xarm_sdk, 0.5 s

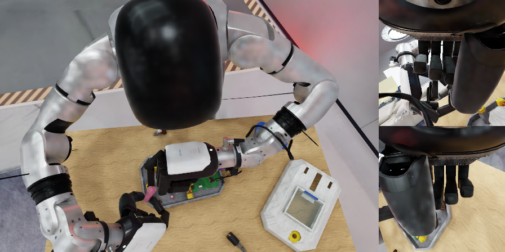R 216 -107 272, -76 -5 -65, 40 75 -52, 15, tips 5 98 210, -9 158 198, -14 78 131, -32 80 122, -51 87 115. L 199 -63 318, 11 -44 -89, 33 86 -38, 29, tips -57 -96 195, -71 -171 185, -50 -79 119, -66 -79 108, -83 -84 96. Camera 295 -6 895, -39 5 -92, 13 99 0
right.set_servo_cartesian([216.0, -106.6, 272.2, -141.2, -33.3, 128.3])
right.set_gripper_position(118)
right.move_thumb(4.6, 98.2, 210.3)
right.move_index(-9.3, 157.7, 198.5)
right.move_middle(-14.2, 78.1, 130.8)
right.move_ring(-31.8, 79.7, 122.2)
right.move_little(-51.4, 87.3, 115.3)
left.set_servo_cartesian([199.3, -62.8, 318.0, -157.0, 14.1, 164.7])
left.set_gripper_position(237)
left.move_thumb(-57.4, -95.6, 195.0)
left.move_index(-70.5, -170.9, 185.4)
left.move_middle(-49.6, -79.1, 118.9)
left.move_ring(-65.6, -78.6, 108.1)
left.move_little(-83.4, -83.6, 96.0)

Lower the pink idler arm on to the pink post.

right.set_servo_cartesian([230.2, -96.4, 285.0, -140.2, -30.2, 132.8])
right.set_gripper_position(0)
right.move_thumb(4.7, 98.0, 210.3)
right.move_index(-9.3, 157.8, 198.5)
right.move_middle(-14.2, 78.1, 130.7)
right.move_ring(-31.7, 79.7, 121.9)
left.set_servo_cartesian([197.7, -63.2, 317.7, -156.9, 13.9, 164.8])
left.set_gripper_position(306)
left.move_thumb(-57.5, -96.4, 195.2)
left.move_index(-70.5, -170.1, 185.4)
left.move_ring(-65.6, -78.6, 108.0)
left.move_little(-83.3, -83.6, 95.9)
